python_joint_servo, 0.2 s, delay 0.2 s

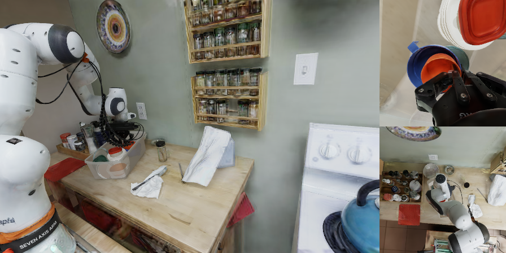R joints 13 25 14 -119 1 142 -18, 515 274 51, -8 9 -99, -65 75 12, 9. Camera -77 -593 508, 78 52 -35, 52 -85 -10
arm.servo_j([0.220, 0.442, 0.240, -2.070, 0.017, 2.478, -0.315])
arm.gripper.move(0.009)

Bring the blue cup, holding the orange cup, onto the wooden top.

arm.servo_j([0.253, 0.261, 0.233, -2.082, -0.035, 2.330, -0.235])
arm.gripper.move(0.000)
